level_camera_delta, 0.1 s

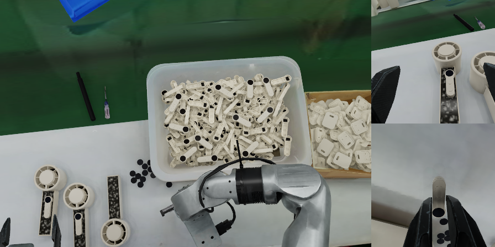R 7 817 25, -1 100 -4, -89 -3 -46, 12. L -305 756 -1, -12 27 96, 98 19 6, 80. Camera 867, 0 97 26, 100 0 0

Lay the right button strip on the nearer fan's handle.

R442484514500516500488 L500500500500500500501
